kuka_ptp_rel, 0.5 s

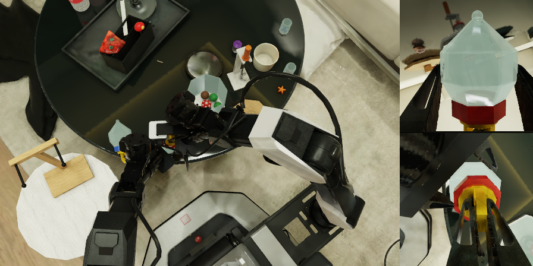R joints 26 122 -74 8 10 -28, 407 -100 141, 39 40 -83, 82 -57 11, 8. L joints -41 147 -96 -9 -18 -139, 422 -87 84, 33 -68 -66, 94 16 31, 66. Camera 167 -18 992, 23 -17 -96, -59 -81 0

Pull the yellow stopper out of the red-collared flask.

R: PTP_REL {A1 1.73, A2 -0.82, A3 2.73, A4 -3.24, A5 -4.73, A6 16.67}
R: GRIP(0.0)
L: PTP_REL {A1 0.04, A2 0.02, A3 0.00, A4 -0.08, A5 0.18, A6 0.00}
L: GRIP(51.7)
